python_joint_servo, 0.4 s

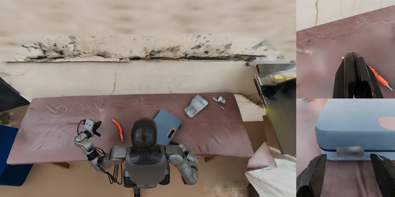R joints 19 -27 -1 25 25 -51 69, 110 -167 25, 56 79 -26, 81 -58 -1, 53. L joints -3 37 61 -26 -9 53 -84, 223 292 184, 80 -46 -38, -49 -87 2, 0. Camera -175 7 1139, 52 -2 -86, -1 -100 2
right.servo_j([0.330, -0.480, -0.009, 0.432, 0.438, -0.889, 1.207])
right.gripper.move(0.053)
left.servo_j([-0.051, 0.650, 1.061, -0.445, -0.164, 0.916, -1.473])
left.gripper.move(0.000)

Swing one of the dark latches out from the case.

right.servo_j([0.325, -0.480, -0.007, 0.432, 0.437, -0.888, 1.210])
right.gripper.move(0.054)
left.servo_j([-0.041, 0.659, 1.080, -0.439, -0.170, 0.916, -1.472])
